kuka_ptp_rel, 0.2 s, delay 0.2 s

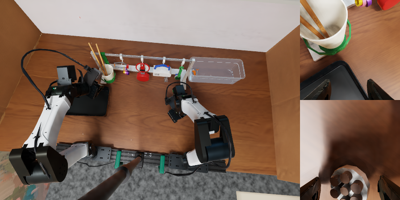R joints 17 97 47 -40 1 -23, 249 -188 16, 0 -2 -100, 62 -79 2, 58. L joints 10 74 53 -38 24 31, 323 237 176, 56 -31 -77, -48 -88 1, 36. Camera 17 -44 871, 34 2 -94, 10 -100 1

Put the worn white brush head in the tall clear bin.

R: PTP_REL {A1 0.00, A2 0.17, A3 0.28, A4 -0.11, A5 -0.01, A6 -0.01}
R: GRIP(0.0)
L: GRIP(36.1)
